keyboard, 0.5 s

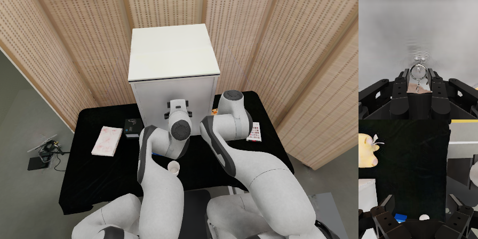R 189 830 441, 2 100 -3, 9 -4 -99, 85. L -25 766 574, -6 67 74, 100 0 8, 30. Camera 1125, -2 82 57, 100 2 0

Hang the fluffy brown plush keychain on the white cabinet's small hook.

L> d1 f9 s1 x30
